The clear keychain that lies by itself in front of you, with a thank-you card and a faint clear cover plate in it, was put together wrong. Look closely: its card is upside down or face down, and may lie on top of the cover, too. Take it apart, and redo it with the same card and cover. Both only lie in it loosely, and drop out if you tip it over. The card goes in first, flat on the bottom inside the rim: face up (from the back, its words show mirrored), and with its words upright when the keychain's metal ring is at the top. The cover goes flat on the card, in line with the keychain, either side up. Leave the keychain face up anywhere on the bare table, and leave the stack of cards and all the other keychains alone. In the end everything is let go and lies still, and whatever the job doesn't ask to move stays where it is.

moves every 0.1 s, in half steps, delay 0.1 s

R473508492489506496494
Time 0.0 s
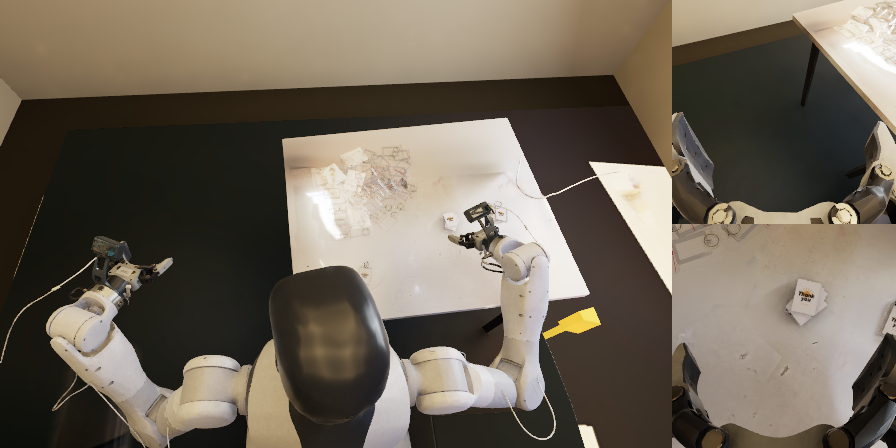C562 R600769385466561572590499543126e613764270 L380729351532529590594496467126e388768251

R448518481479512491494
R429520478476512487490
R429520478475512489493e539432507
R447514484482506492495e540426505
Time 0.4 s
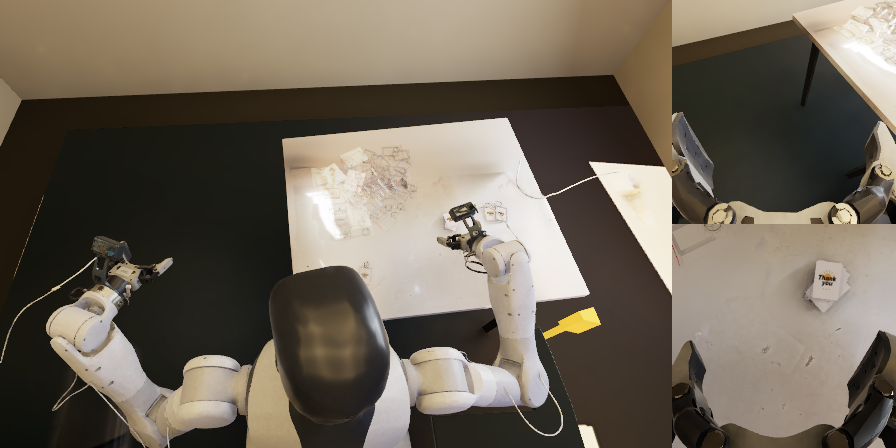C562 R590772382476572565594500534118e615760271 L380729351532529590594496467126e388768251

R452520480481508490492
R439524477475512491493
R448516481480506492500e527408535
R455514482482508492492e507454548
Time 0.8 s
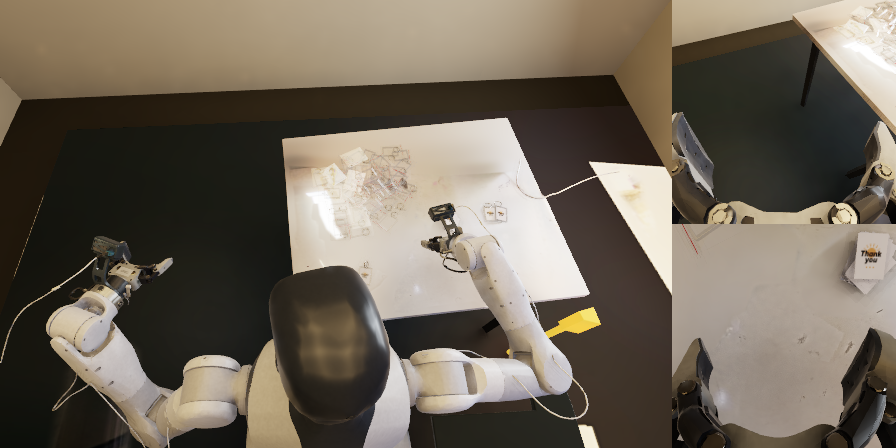C562 R579776378484582554596501526109e621747276 L380729351532529590594496467126e388768251

R448518479477514491493
R441510487483506496495
R436506490484506500492
R439514484477514497493e492444570
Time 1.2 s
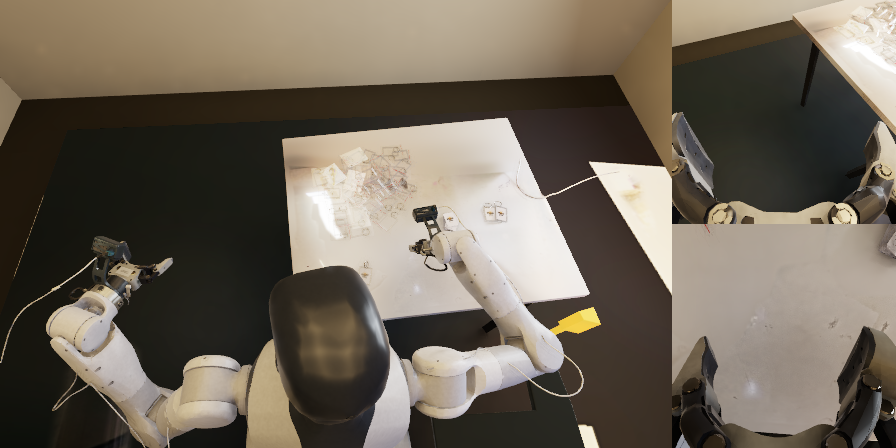C562 R569780374492590542598500518101e619745288 L380729351532529590594496467126e388768251

R452512487481508496500
R454512486480510494492e488430562
R442516481476514493493
R456510488482510494495
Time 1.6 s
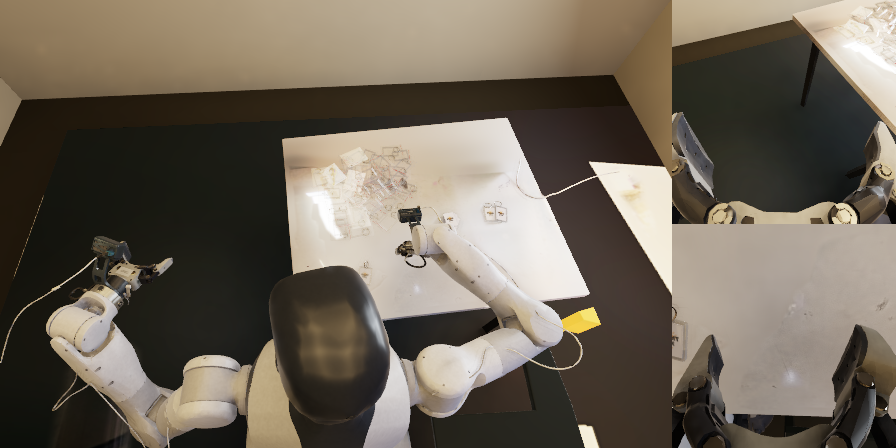C562 R557783370496596527600501510092e617735300 L380729351532529590594496467126e388768251

R456510488481510496492
R446516482475514498493
R456512488481508496500
R459514491478504501492
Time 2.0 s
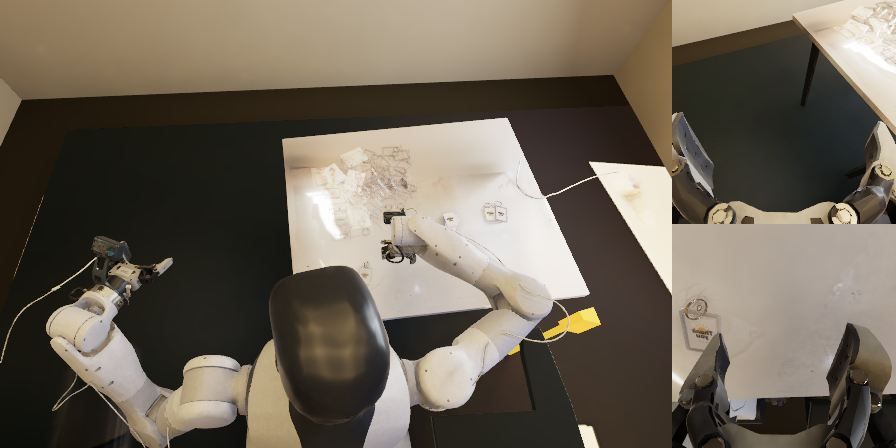C562 R547786366499599511600500502084e610727312 L380729351532529590594496467126e388768251

R474510494486506501493
R492504500501508496495
R473508490493514496500e446328523
R461510484489516496500e435322530
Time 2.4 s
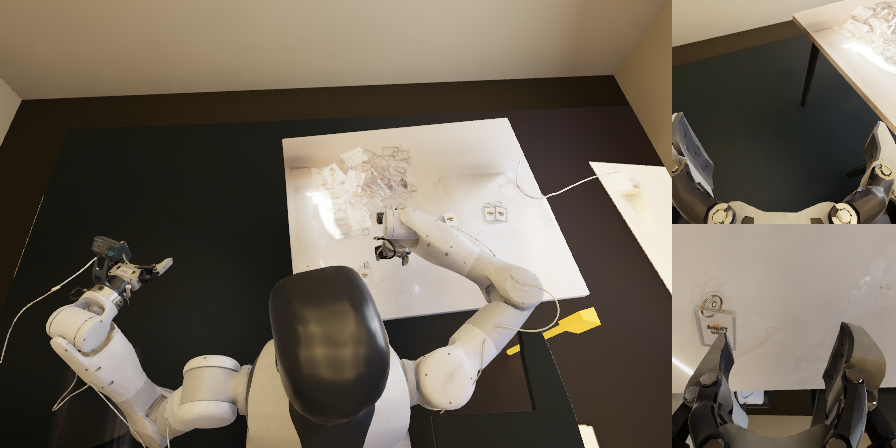C562 R540788364497600502600503501077e605722317 L380729351532529590594496467126e388768251

R469512489485524489493e418336536
R481514496481528488493e415378532
R482514500483524490500e425424530
R489510507492512494500
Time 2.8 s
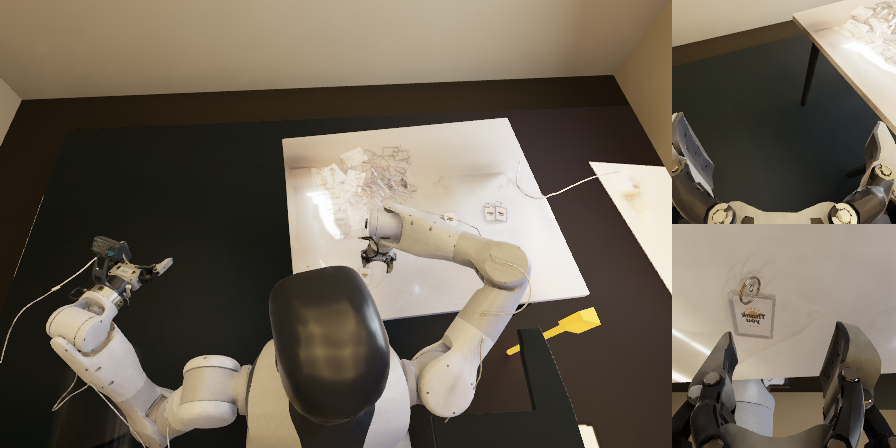C562 R531791360497599489600502491070e594703324 L380729351532529590594496467126e388768251

R483508498491506498494
R478508493490506500494
R480508492492504502500e469484509
R487506497494504501500e471478507
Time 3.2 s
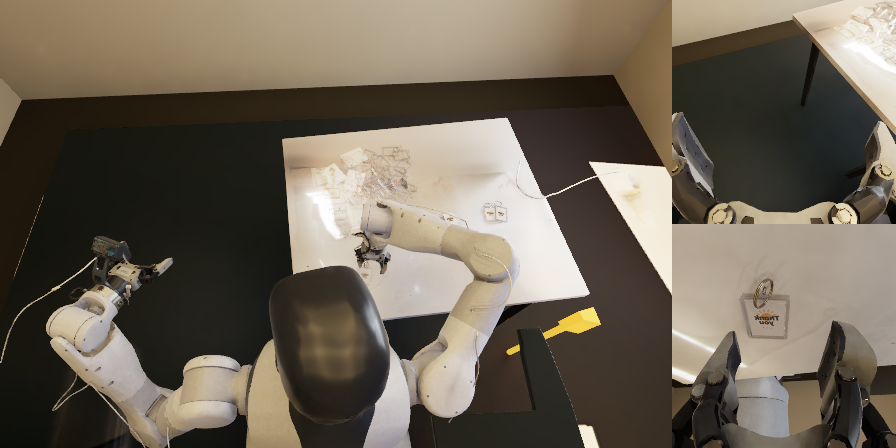C562 R527792359497598482599501485065e587700327 L380729351532529590594496467126e388768251

R492504502
R490504502498502499500
R489504496494502499500
R486504495494504501500e470478505
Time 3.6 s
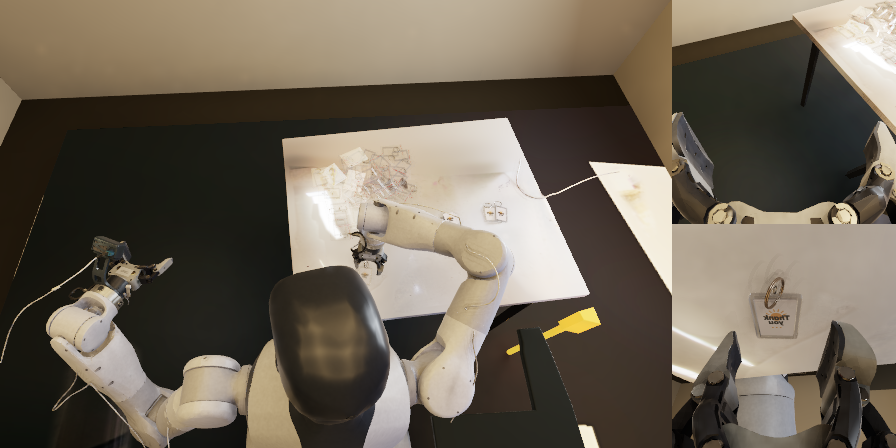C562 R524793358497598479599500483065e583697328 L380729351532529590594496467126e388768251

R489504496e469472501
R503502505
R505500503
hold
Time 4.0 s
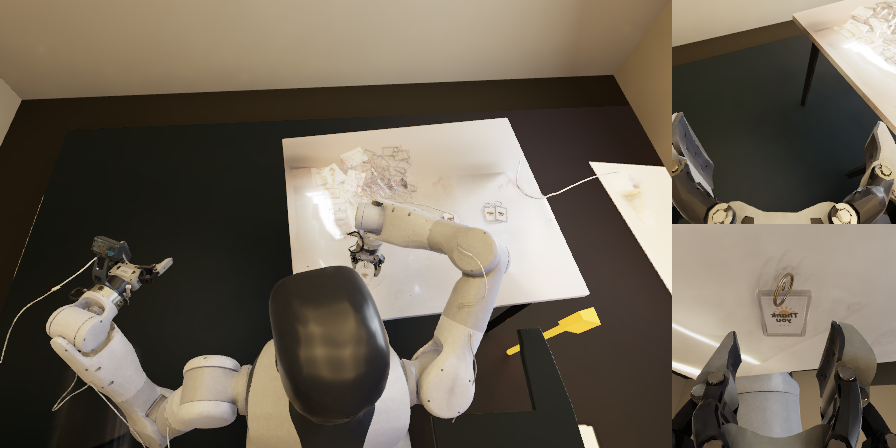C562 R523793358496597477598500481065e579694328 L380729351532529590594496467126e388768251

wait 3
R500506498
R497510497
R497510495e478484501
R497510495e471478501
